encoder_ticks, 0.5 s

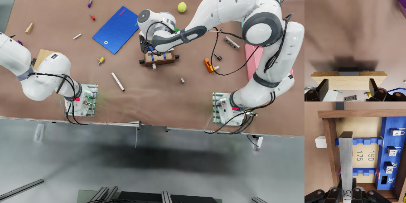R joints 31 34 37 -102 -33 111 -18, 309 -24 102, 5 -29 -96, 98 19 -1, 14. L joints 63 35 6 -99 -14 89 -9, 225 920 86, -9 -70 -71, 99 -13 0, 73. Camera -246 9 1035, 22 1 -98, 6 -100 0
2397,2437,2464,893,1674,3310,1841,14,2760,2450,2116,924,1886,3061,1949,73

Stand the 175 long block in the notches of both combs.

2422,2491,2436,926,1634,3344,1848,0,2757,2449,2120,923,1885,3061,1949,74
